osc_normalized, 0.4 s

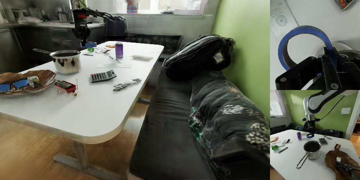R 683 243 165, -5 -6 -100, -95 -32 7, 11. Camera 266 -514 324, 66 56 -50, 65 -76 3

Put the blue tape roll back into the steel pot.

[-0.229, 0.228, 0.194, 0.022, -0.032, 0.053, 0.99]
